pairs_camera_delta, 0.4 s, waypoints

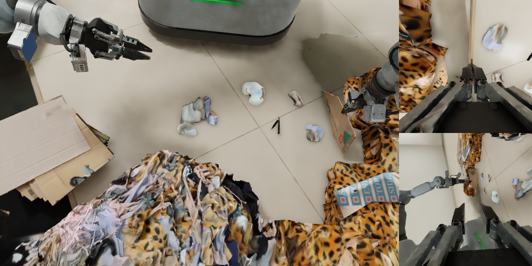R -118 -176 565, 94 22 26, -33 36 87, 25. L 438 -64 773, -3 31 95, -100 1 -3, 3. Camera 752, 3 -41 -91

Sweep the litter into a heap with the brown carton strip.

R: position x=+0 y=+0 z=-1 rotation rx=-0.1 ry=+0.0 rz=+0.0 grip=+1 | L: position x=+0 y=+6 z=+9 rotation rx=-0.2 ry=+0.0 rz=-0.1 grip=-3
